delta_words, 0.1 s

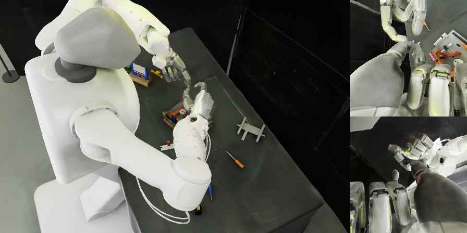R 77 960 873, -31 31 90, -92 15 -37, 21, tips -48 -81 197, -44 -108 196, -27 -77 97, -8 -80 92, 11 -86 81. L 65 974 904, 47 41 -78, -10 90 42, 18, tips -45 80 193, -46 107 193, -27 78 98, -5 79 94, 13 85 84. Camera 1223, 1 80 61, 100 -1 0

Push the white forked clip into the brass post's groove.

R left 3 down 2 away 6 tipaway 0 open 3t500500500i500500500 L tipaway 0 close 18t500500500
